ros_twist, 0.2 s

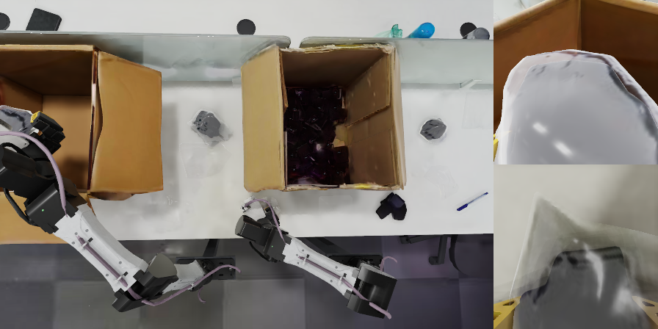R 181 88 16, 24 13 -96, 51 -86 1, 65. L 417 665 342, 65 63 -43, 70 -72 0, 92. Camera 294 172 984, 8 -5 -100, -1 -100 5

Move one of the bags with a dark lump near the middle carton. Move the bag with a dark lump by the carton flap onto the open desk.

right_twist: {linear: {x: 0.000, y: -0.002, z: -0.001}, angular: {x: 0.00, y: 0.00, z: 0.00}}
right_gripper: {position: 0.025}
left_twist: {linear: {x: 0.002, y: -0.001, z: -0.001}, angular: {x: 0.00, y: 0.00, z: 0.00}}
left_gripper: {position: 0.051}
